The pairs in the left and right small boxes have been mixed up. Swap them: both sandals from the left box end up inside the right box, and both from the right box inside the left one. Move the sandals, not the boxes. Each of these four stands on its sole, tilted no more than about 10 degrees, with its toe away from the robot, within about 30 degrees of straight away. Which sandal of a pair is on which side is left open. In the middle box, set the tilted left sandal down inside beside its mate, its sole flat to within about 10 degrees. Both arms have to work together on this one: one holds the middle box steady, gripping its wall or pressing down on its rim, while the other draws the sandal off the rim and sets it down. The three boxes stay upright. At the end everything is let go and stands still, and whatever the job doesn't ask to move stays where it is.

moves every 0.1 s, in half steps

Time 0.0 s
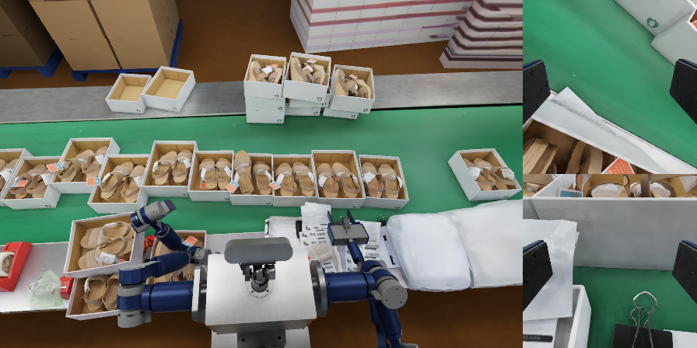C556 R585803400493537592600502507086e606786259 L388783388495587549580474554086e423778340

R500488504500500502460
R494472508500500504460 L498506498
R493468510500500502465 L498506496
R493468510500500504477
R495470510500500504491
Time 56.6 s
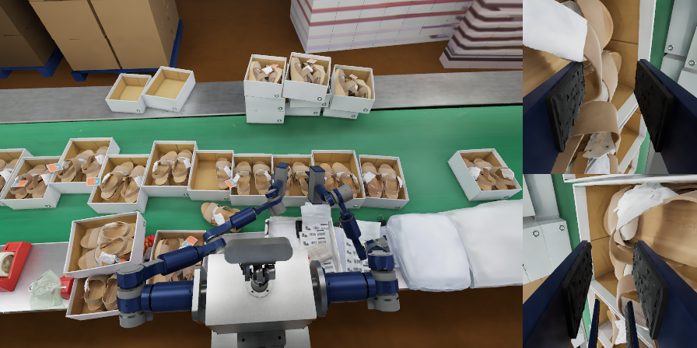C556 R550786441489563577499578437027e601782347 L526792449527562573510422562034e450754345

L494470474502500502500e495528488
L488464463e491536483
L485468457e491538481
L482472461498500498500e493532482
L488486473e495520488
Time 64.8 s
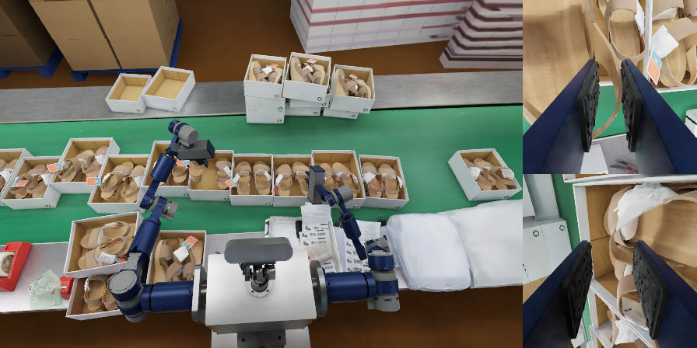C556 R550786441489563577499578437027e601782347 L430761438517597518599484495014e396725370

L485488513504508494490e486490499
L491492510e492494500
L496496504e498494500
hold
hold
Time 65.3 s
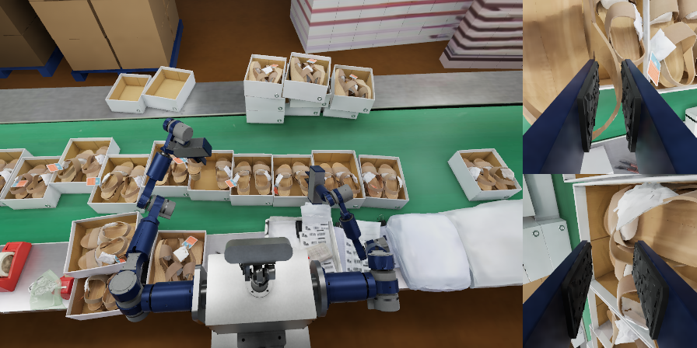C556 R550786441489563577499578437027e601782347 L429760440519596518598482492014e394724370

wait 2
L500532504e496522498
L498602506500502500490e488574491
L498652500e483608481
L499632490e485592479
L500560492e495540490
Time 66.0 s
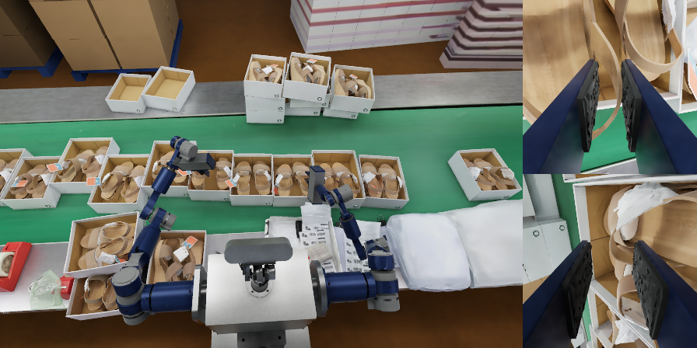C556 R550786441489563577499578437027e601782347 L429784440519596518598482492014e392741367

L498512498
L500500500
hold
hold
L502530504500502500490e500510496
L501588512498502500490e503534490
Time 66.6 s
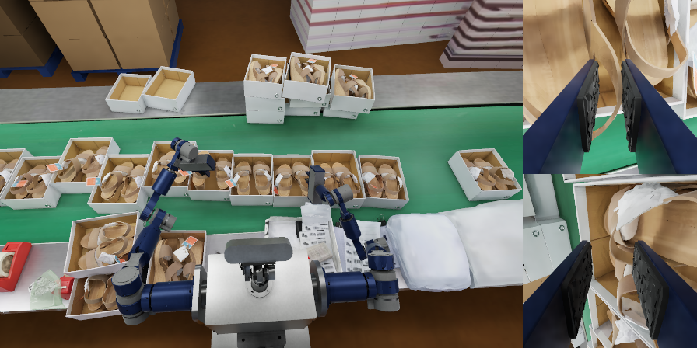C556 R550786441489563577499578437027e601782347 L429786441520596519598482491014e391743366

L499598510e505538488
L498552500e502522492
L500510500
hold
hold
hold
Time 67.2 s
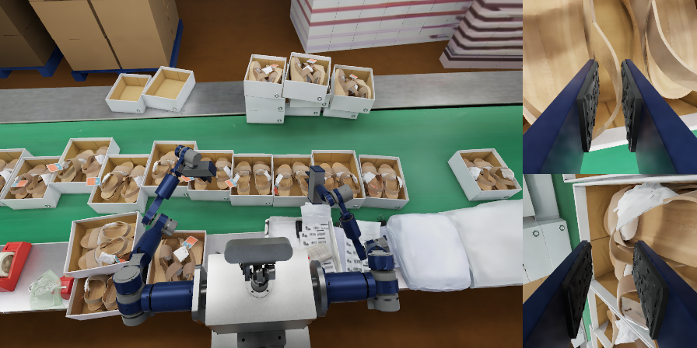C556 R550786441489563577499578437027e601782347 L429800441519597517598482490014e392748364

L500498500500500500514
L498498500500500500514
L500498500500500500506
hold
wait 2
L490458505e497472510
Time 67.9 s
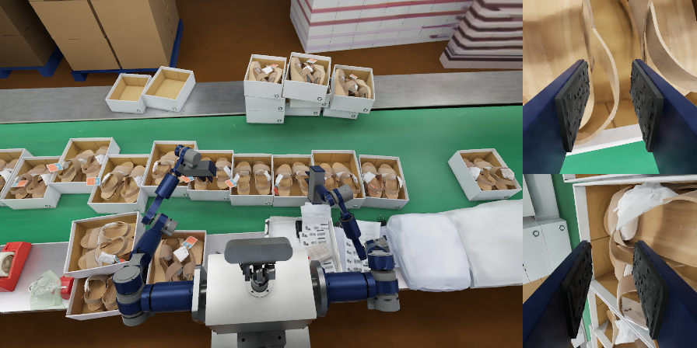C556 R550786441489563577499578437027e601782347 L428798442519597517598482491028e392746365

L471364512e496410526
L463296508e496366530
L474330496e497388518
L490424497e498450506
L498486498
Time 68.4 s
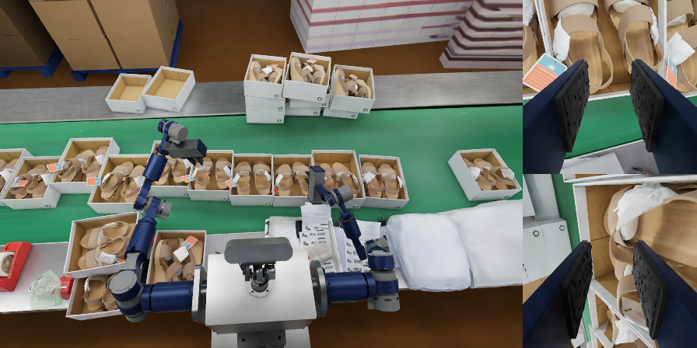C556 R550786441489563577499578437027e601782347 L422764443519596519598482491028e391725369

hold
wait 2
R497506510
R495514520
R495514522500498498500
R495514520
